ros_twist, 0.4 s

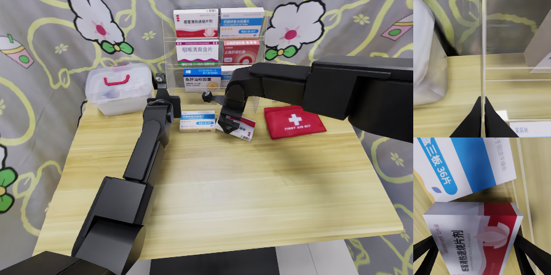R 599 -56 31, -5 4 -100, 94 -32 -7, 90. L 666 162 63, 82 1 -57, 1 -100 0, 3. Base. Camera 219 28 564, 51 0 -86, -1 -100 -1

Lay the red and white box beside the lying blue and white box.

right_twist: {linear: {x: -0.008, y: -0.003, z: -0.012}, angular: {x: -0.01, y: 0.01, z: 0.01}}
right_gripper: {position: 0.089}
left_twist: {linear: {x: 0.000, y: 0.000, z: 0.000}, angular: {x: 0.00, y: 0.00, z: 0.00}}
left_gripper: {position: 0.000}
cmd_vel: {linear: {x: 0.000, y: 0.000}, angular: {z: 0.000}}
